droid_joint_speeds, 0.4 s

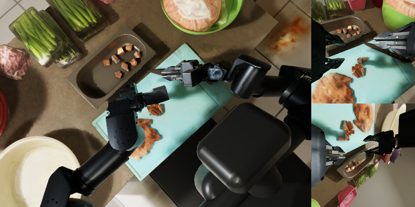R joints 15 -37 22 -150 16 52 30, 362 -95 118, 64 54 -54, 76 -50 41, 8. L joints -62 43 -85 -133 -17 59 -65, 388 44 110, 24 -28 -93, -84 43 -35, 46. Camera 206 108 1012, 11 -11 -99, -68 -73 0

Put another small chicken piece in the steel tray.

[0.78, 0.40, -0.63, 0.01, -0.33, -0.62, -0.31, 0.91, -0.38, -0.23, -0.26, 0.40, 0.01, -0.58, -0.47, 0.63]
